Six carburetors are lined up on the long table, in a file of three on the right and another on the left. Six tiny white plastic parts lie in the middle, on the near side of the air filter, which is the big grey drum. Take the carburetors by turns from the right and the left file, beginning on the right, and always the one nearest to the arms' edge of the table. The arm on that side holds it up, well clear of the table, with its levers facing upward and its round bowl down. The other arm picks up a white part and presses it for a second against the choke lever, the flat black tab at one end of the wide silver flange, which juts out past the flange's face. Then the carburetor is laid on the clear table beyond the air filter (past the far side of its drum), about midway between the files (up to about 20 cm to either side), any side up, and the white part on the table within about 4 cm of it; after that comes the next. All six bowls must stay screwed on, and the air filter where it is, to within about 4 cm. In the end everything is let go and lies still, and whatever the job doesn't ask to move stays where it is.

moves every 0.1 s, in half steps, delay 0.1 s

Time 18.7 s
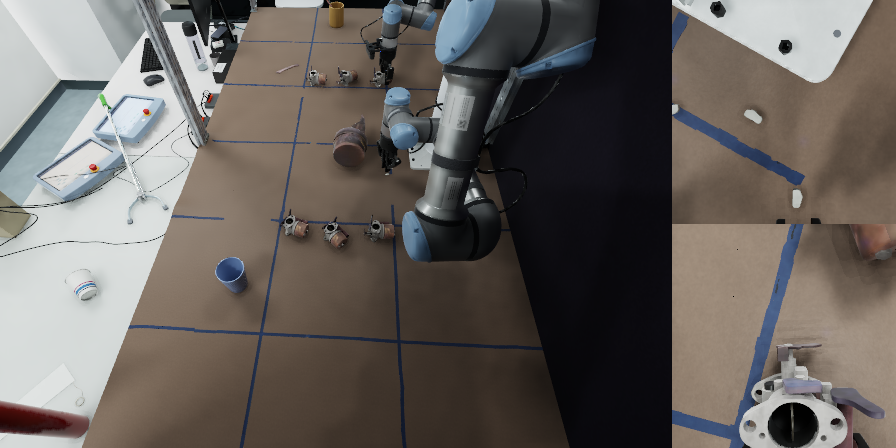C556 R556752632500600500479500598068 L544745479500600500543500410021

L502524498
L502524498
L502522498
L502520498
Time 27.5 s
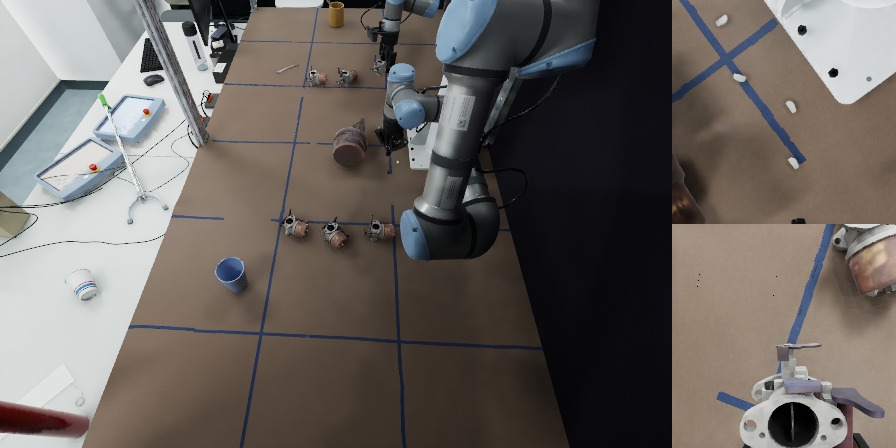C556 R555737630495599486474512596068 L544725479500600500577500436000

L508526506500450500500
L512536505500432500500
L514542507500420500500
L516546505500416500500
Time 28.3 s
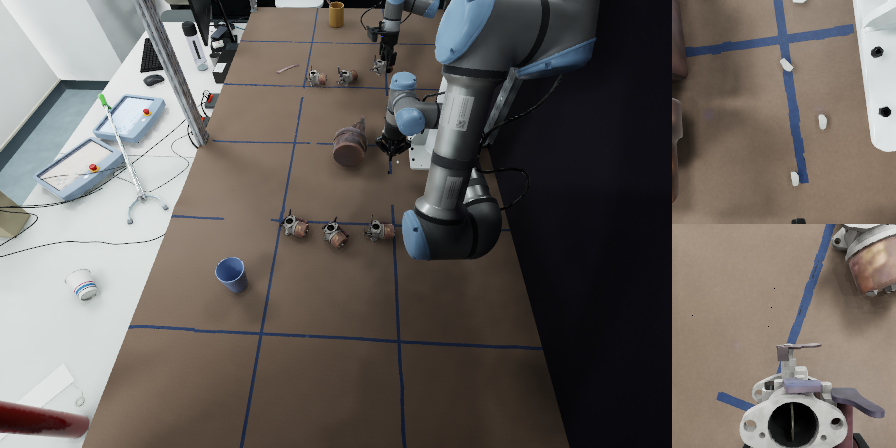C556 R555737630495599486474512596068 L547733480500600500599500483000

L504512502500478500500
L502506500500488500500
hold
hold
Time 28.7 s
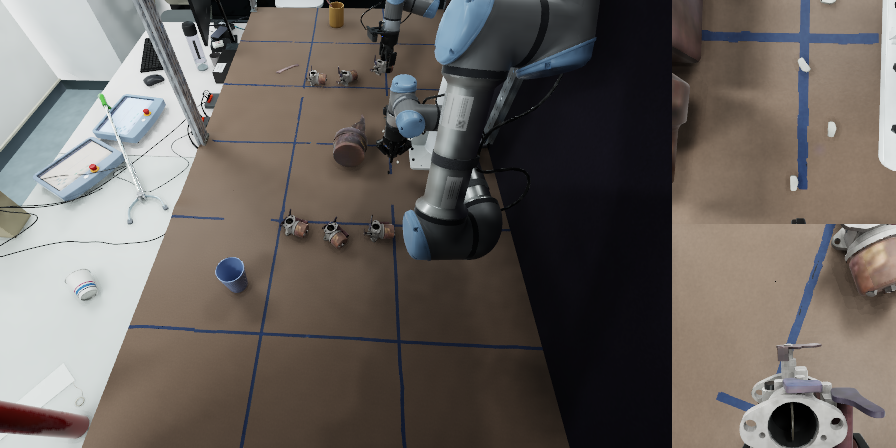C556 R555737630495599486474512596068 L548735480500600500600500496000

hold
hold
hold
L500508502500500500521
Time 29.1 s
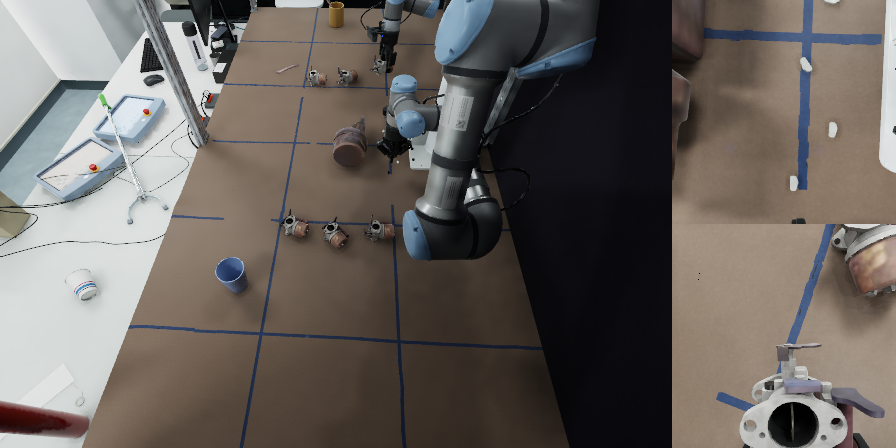C556 R555737630495599486474512596068 L548735480500600500600500497000

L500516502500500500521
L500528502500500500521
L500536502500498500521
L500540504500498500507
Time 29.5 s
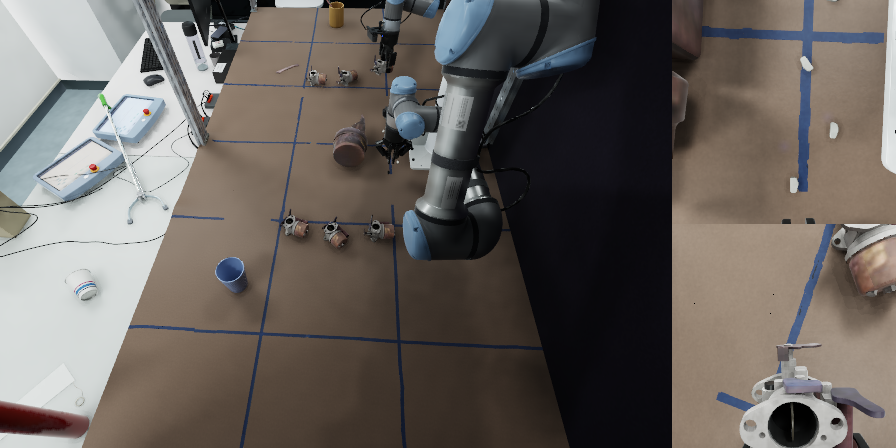C556 R555737630495599486474512596068 L548737480500600500600500497017

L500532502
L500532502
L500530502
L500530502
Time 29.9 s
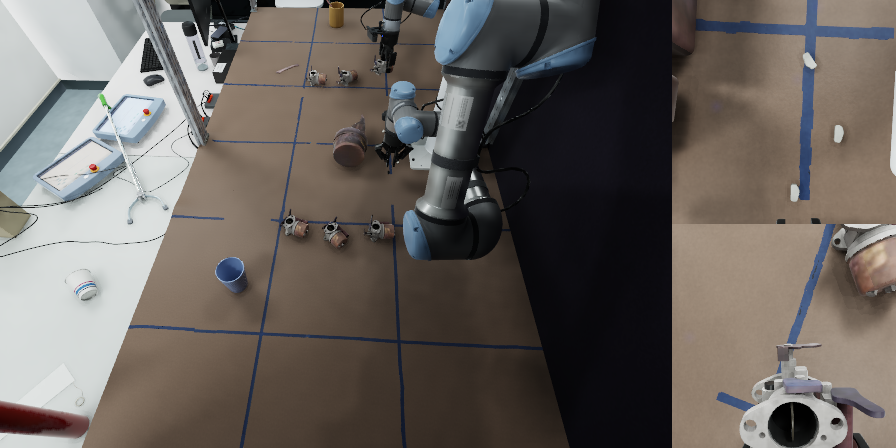C556 R555737630495599486474512596068 L548741480500600500600500498020

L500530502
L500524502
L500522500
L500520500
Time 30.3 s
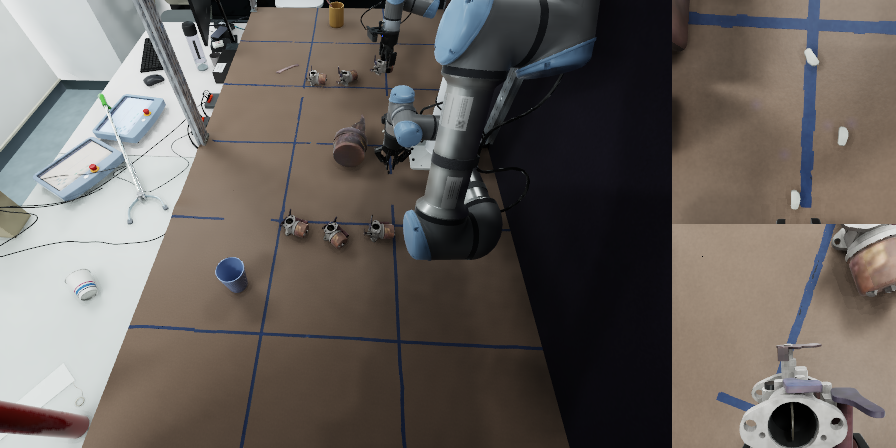C556 R555737630495599486474512596068 L548745480500600500600500498020

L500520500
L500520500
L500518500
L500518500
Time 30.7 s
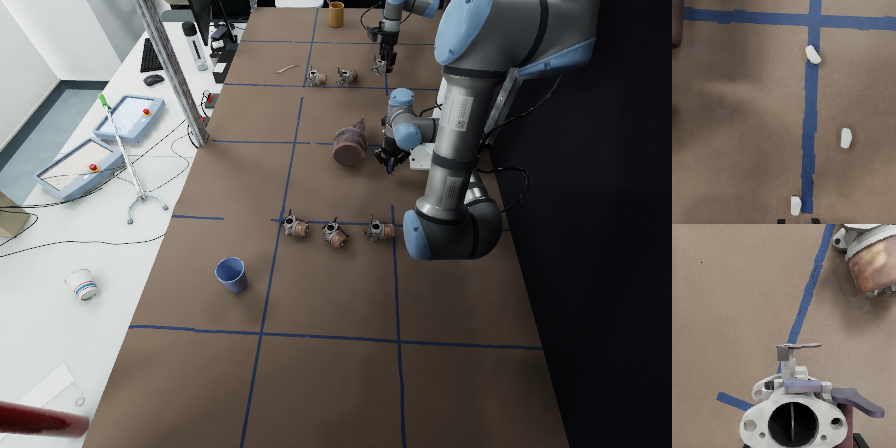C556 R555737630495599486474512596068 L548747480500600500600500498020

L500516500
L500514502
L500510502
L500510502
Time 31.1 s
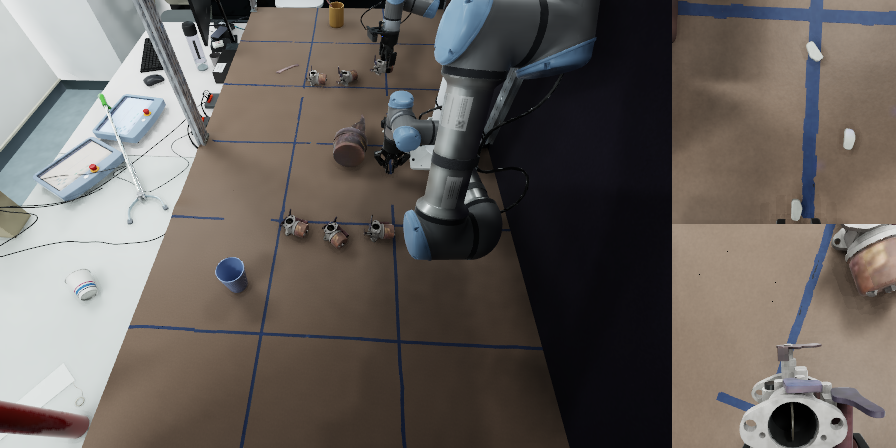C556 R555737630495599486474512596068 L548749480500600500600500498020

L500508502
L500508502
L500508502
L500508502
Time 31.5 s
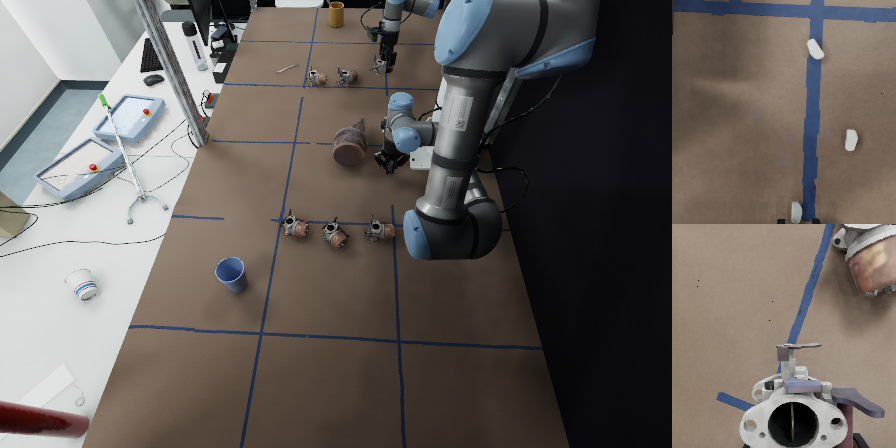C556 R555737630495599486474512596068 L548750480500600500600500498020

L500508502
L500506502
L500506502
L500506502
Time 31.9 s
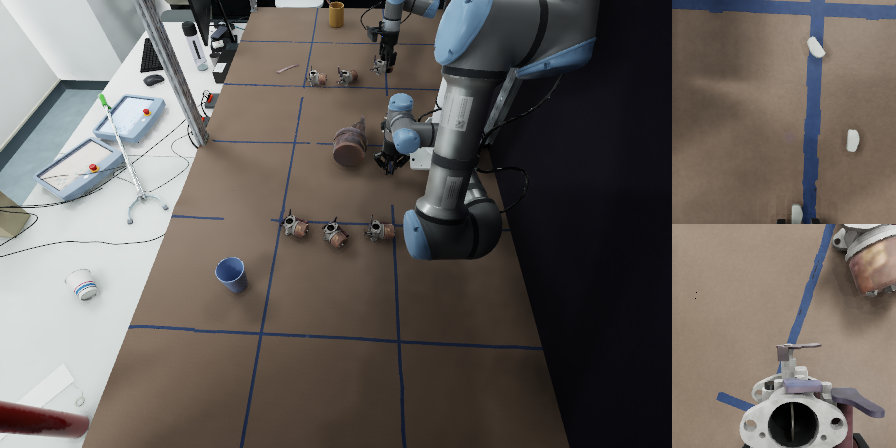C556 R555737630495599486474512596068 L548752480500600500600500498020

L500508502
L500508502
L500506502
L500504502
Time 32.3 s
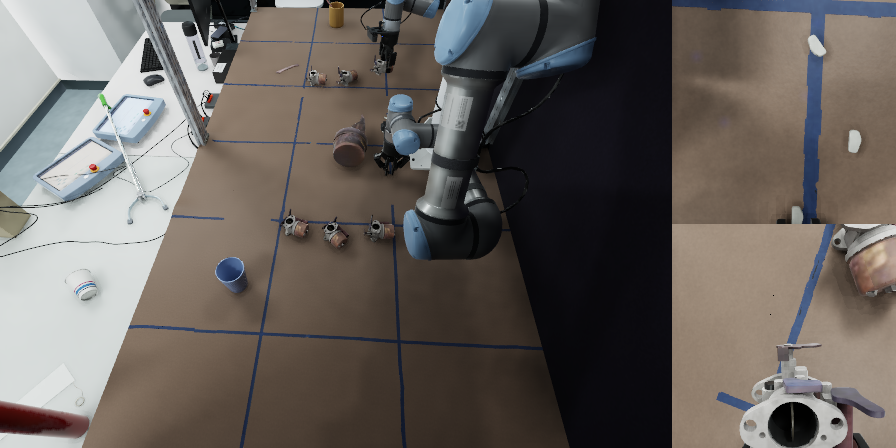C556 R555737630495599486474512596068 L548752480500600500600500498020

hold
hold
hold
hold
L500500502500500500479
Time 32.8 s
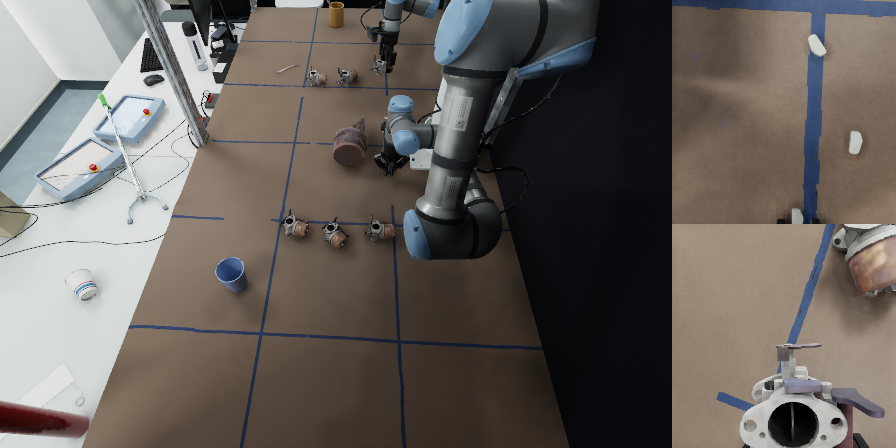C556 R555737630495599486474512596068 L548753480500600500600500498020

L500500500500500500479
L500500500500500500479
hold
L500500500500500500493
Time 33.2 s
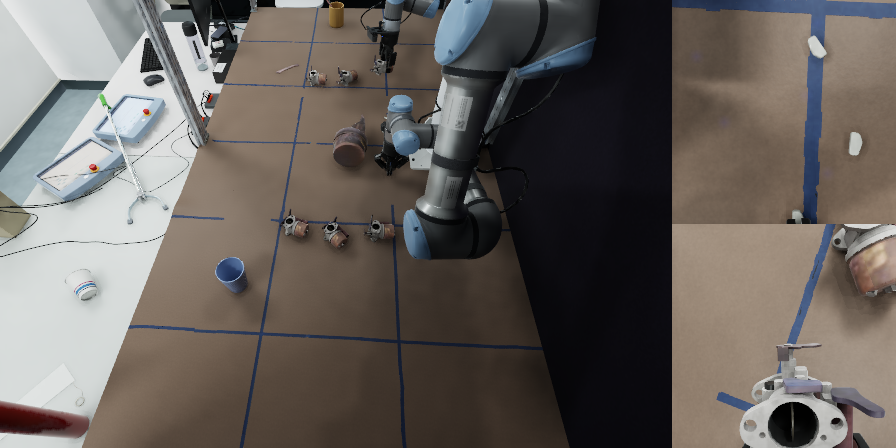C556 R555737630495599486474512596068 L548753481500600500600500498007

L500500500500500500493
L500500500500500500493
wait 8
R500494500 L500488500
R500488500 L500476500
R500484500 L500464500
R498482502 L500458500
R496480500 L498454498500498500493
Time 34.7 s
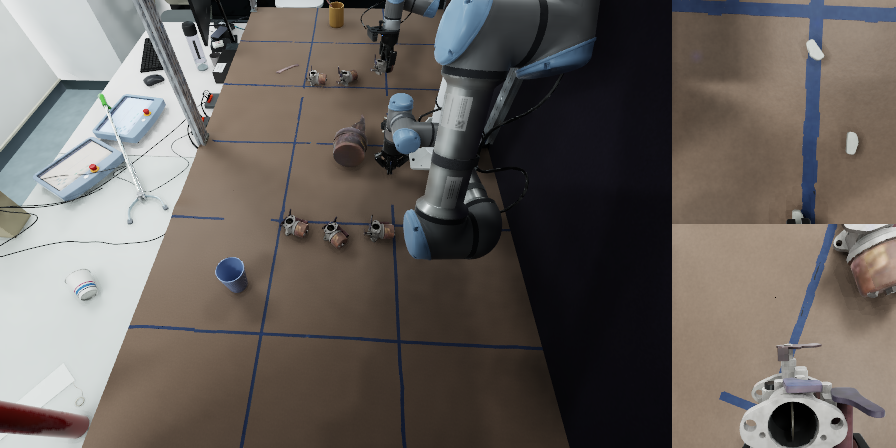C556 R555736630495599486473512596068 L548751481500600500600500498007

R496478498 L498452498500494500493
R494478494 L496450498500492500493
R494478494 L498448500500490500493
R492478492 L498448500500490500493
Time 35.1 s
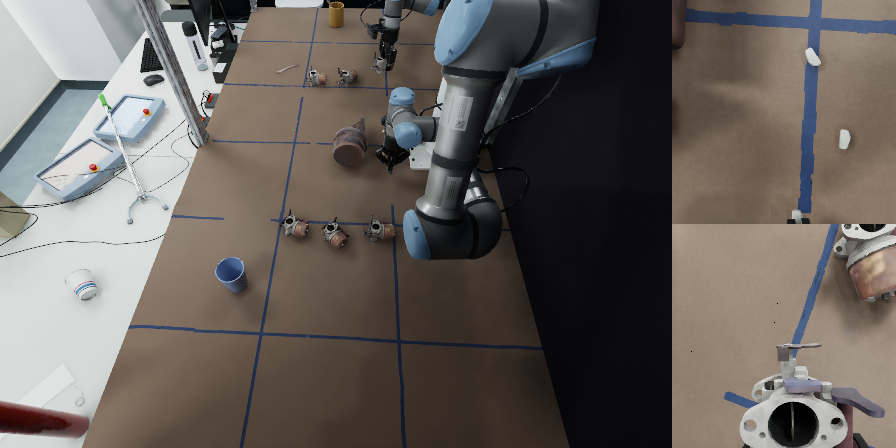C556 R554733629495599486473512596068 L548745481500600500600500500007

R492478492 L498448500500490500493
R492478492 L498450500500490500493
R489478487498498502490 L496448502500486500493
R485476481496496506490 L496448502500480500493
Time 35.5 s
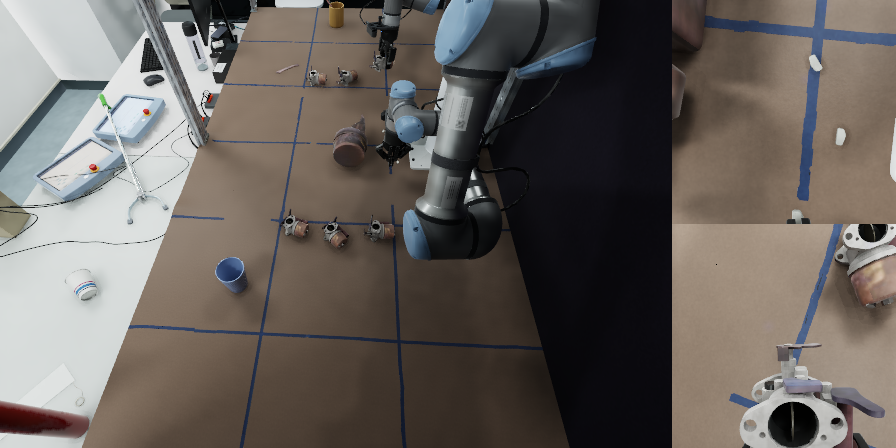C556 R553731629495599486474512596068 L548740481500600500600500504007

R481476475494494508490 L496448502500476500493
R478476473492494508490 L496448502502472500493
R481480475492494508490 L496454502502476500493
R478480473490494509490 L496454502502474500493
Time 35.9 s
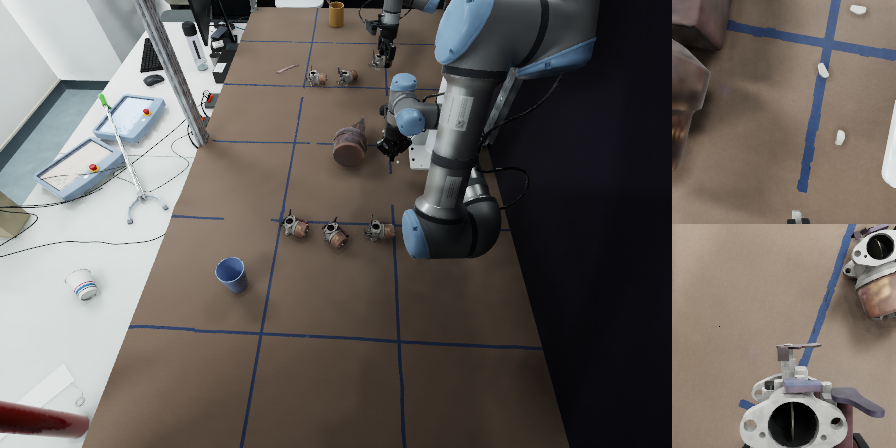C556 R552728626493599484471513595068 L548734481500600500599500513007

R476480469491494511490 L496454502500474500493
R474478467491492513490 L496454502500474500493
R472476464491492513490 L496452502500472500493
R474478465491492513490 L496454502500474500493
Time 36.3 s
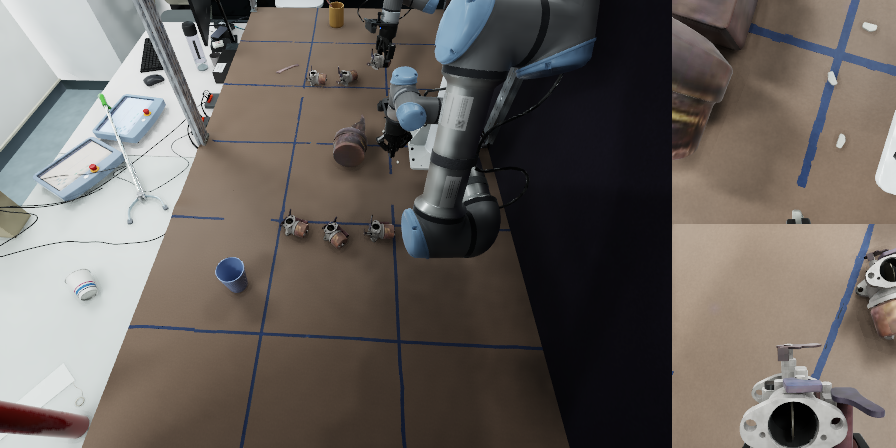C556 R549726623489598481468515594068 L547729481500600500597500523007

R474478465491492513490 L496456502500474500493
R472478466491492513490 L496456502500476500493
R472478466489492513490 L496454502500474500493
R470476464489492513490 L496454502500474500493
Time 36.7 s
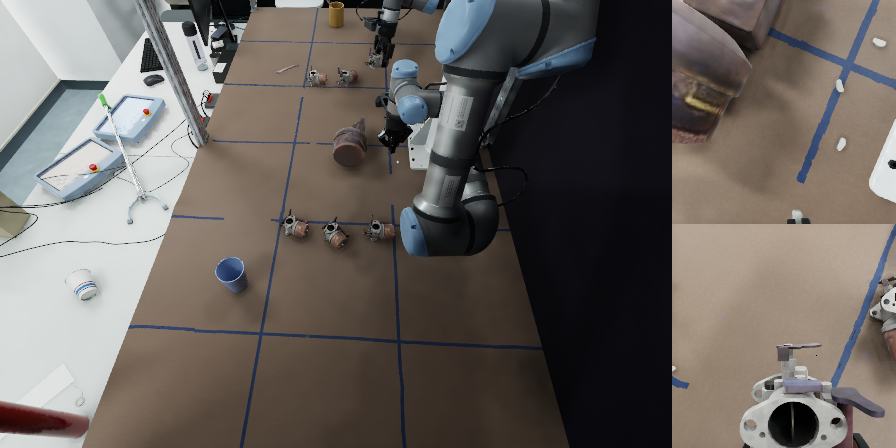C556 R546723619485596476464517592068 L547723481500600500594500534007

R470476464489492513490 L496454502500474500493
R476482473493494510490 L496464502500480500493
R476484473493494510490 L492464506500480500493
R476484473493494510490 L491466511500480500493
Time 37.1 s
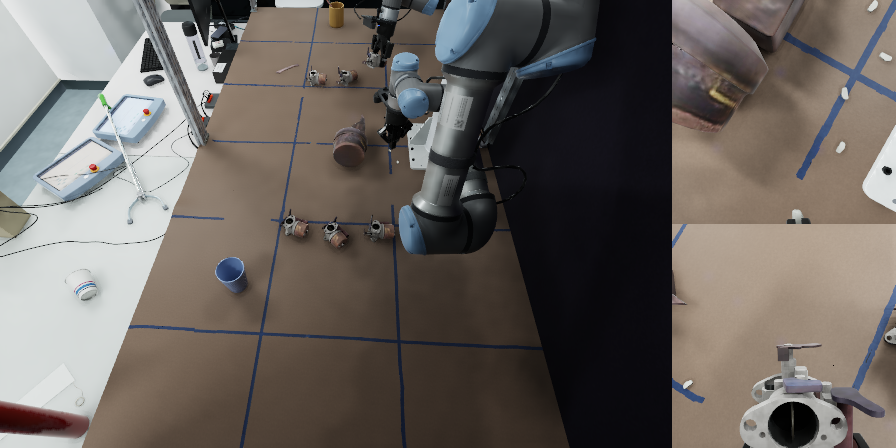C556 R543720614481594472460519590068 L547719482500600500590500543007

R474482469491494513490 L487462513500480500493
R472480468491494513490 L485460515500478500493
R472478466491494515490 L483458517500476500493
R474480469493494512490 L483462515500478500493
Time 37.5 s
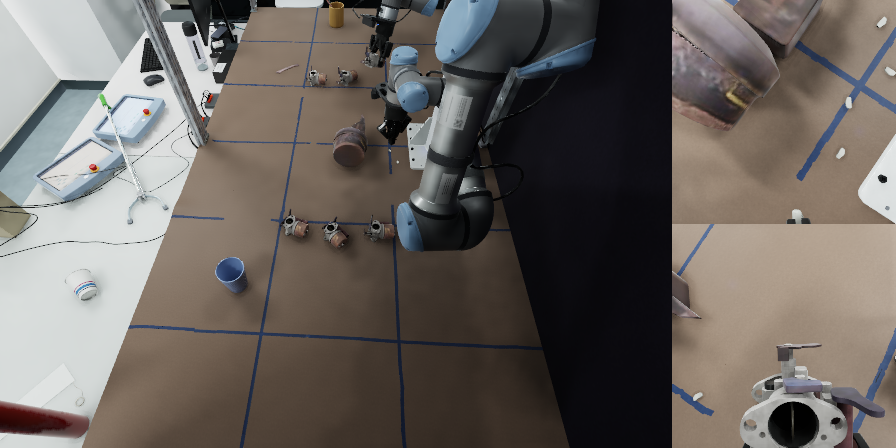C556 R540718611478592468457520588068 L546714483500600499586500550007

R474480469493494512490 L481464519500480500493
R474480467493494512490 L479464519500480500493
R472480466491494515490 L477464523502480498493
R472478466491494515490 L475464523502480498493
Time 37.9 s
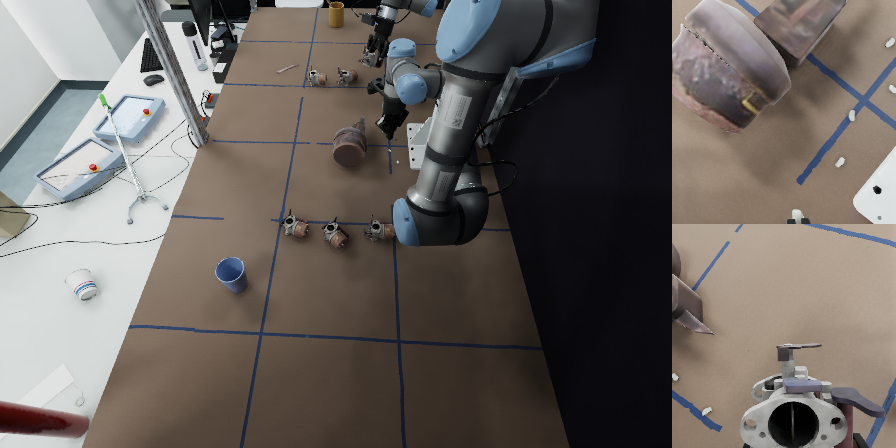C556 R537716607474590464454521586068 L544710485500600499582500558007

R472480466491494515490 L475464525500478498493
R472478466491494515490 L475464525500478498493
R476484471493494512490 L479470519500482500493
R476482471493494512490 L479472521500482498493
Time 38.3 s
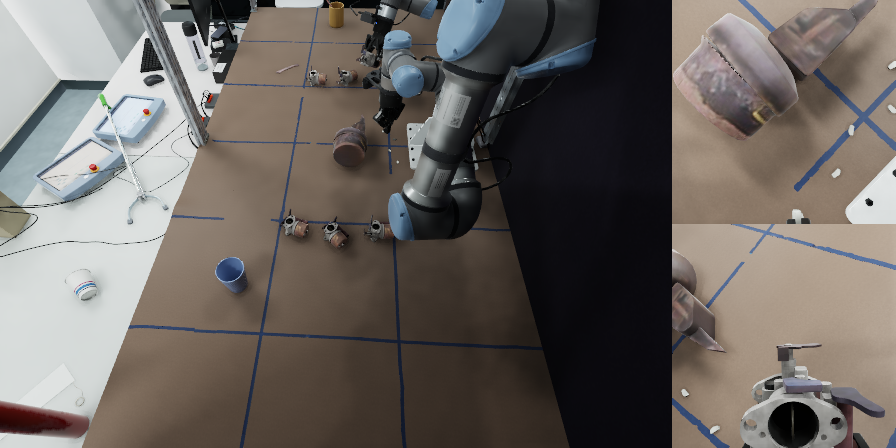C556 R534713603470587460451521584068 L541706488501600500576499564007

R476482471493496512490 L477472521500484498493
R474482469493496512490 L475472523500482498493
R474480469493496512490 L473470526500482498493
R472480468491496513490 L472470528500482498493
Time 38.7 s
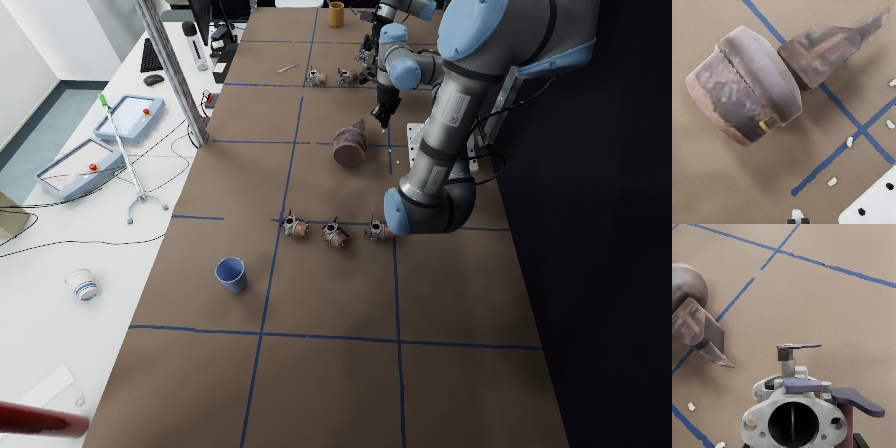C556 R531711599466584457448522582068 L538703491502600500572499570007

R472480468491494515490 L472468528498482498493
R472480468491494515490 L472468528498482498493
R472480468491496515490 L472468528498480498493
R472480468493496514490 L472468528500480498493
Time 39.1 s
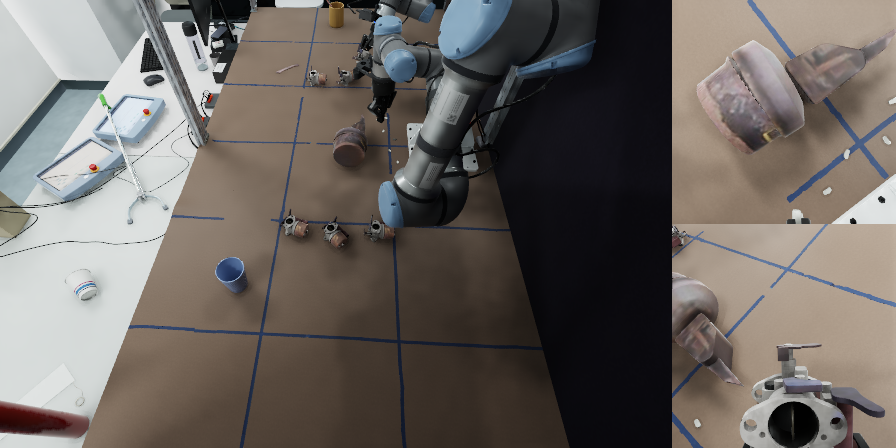C556 R528708595463580453445522580068 L535699494503600500566498575007

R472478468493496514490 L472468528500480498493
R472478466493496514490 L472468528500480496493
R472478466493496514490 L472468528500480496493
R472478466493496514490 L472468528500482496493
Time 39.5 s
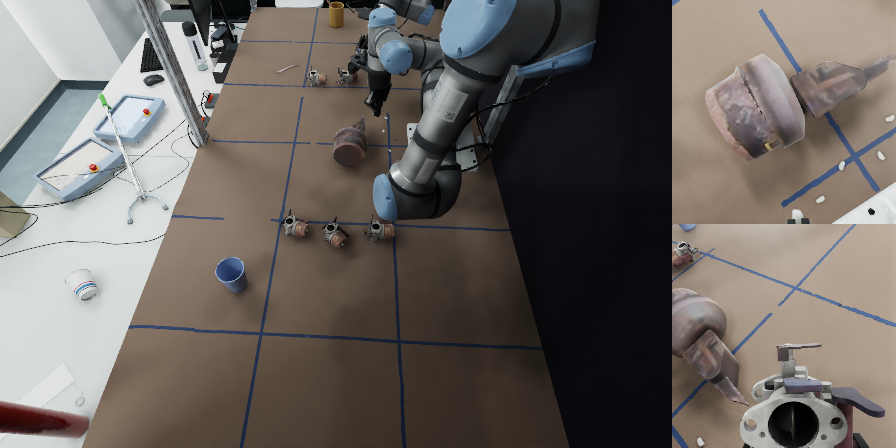C556 R525706591459576450442521579068 L532695498504600500560498580007

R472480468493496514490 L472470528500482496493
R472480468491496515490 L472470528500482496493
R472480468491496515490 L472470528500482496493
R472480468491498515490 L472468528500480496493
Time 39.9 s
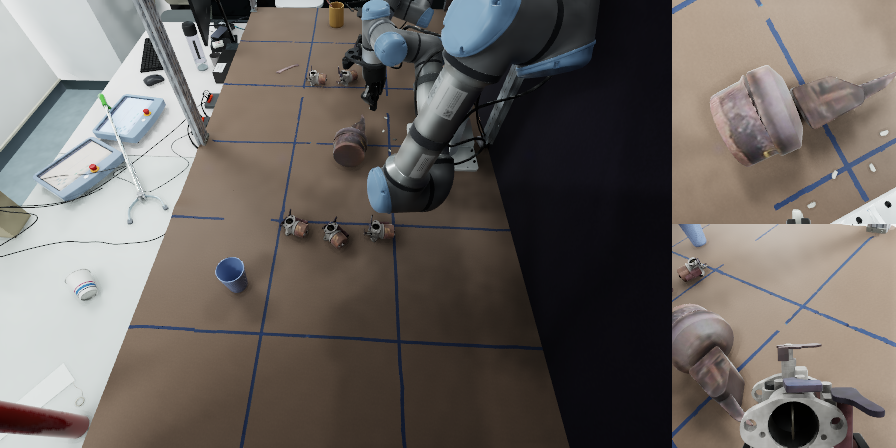C556 R522703587456572446439520577068 L529692501506600500554497584007

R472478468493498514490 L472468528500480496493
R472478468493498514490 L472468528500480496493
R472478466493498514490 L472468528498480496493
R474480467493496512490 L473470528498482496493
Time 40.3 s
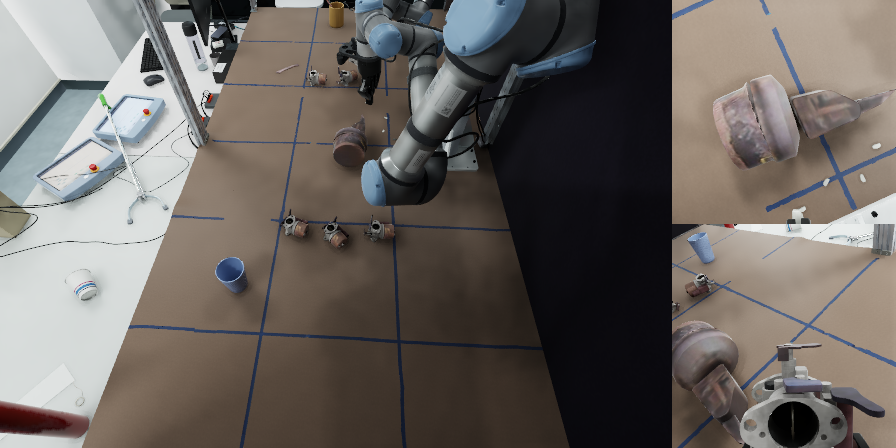C556 R519700583452567444437519576068 L526688504507600500547496588007

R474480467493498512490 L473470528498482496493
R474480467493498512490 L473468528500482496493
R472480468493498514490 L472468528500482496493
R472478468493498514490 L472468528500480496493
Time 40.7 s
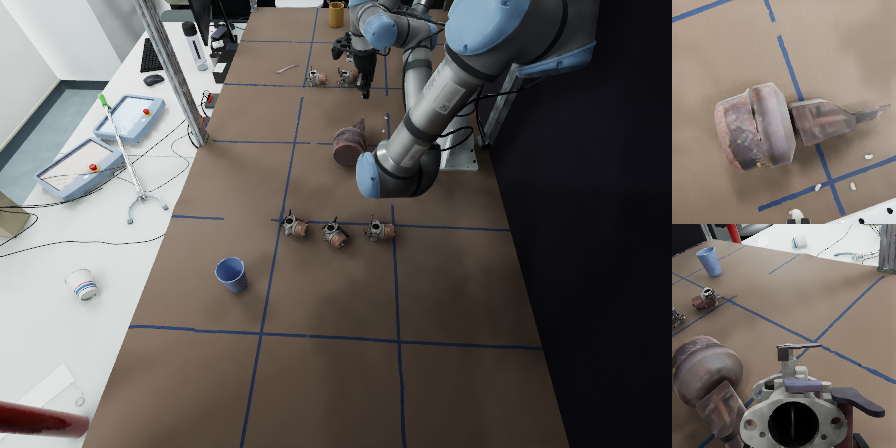C556 R516698579450563441436518574068 L523685508509600500540496592007

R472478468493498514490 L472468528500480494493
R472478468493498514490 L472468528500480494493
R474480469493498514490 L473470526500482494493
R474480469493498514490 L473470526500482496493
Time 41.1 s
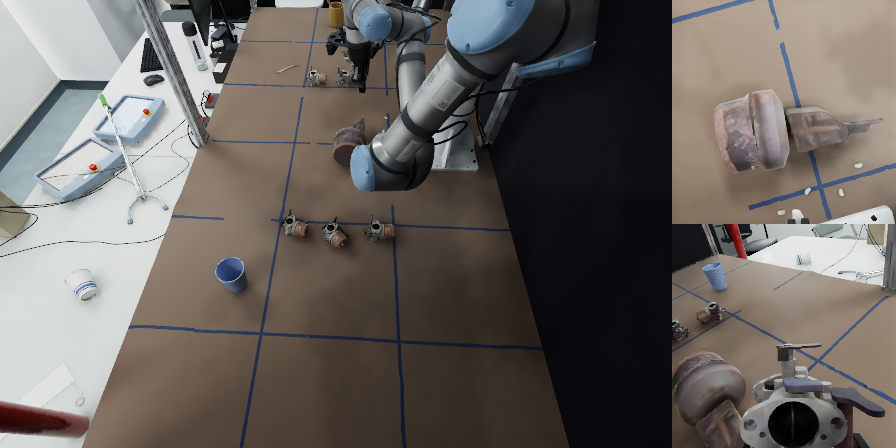C556 R513695574447558439434517573068 L519681511511599501533495594007

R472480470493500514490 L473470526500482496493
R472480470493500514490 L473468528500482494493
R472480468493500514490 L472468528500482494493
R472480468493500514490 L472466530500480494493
